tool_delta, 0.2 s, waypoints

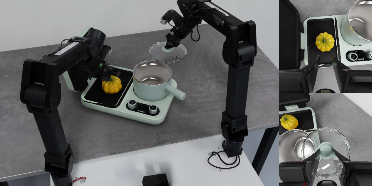R 122 757 1109, -44 86 25, 50 1 86, 29. L -139 801 948, 18 89 43, 92 1 -40, 32. Camera 963, 0 68 73, 100 0 0

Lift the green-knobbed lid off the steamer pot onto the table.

R499533502501502499471 L500500500500500500499
